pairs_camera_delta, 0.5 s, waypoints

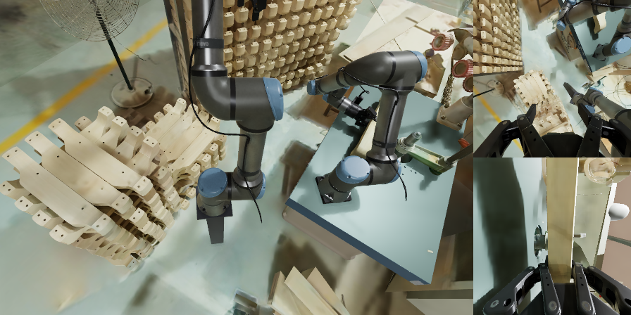R 759 -181 1319, 80 56 -22, 10 -48 -87, 42. L 36 -472 795, -5 50 86, 50 76 -42, 87. Camera 1096, 5 -50 -86

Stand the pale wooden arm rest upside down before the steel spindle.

R: position x=-1 y=+3 z=+7 grip=-40 | L: position x=+0 y=+0 z=+0 rotation rx=-0.1 ry=+0.0 rz=+0.2 grip=+1
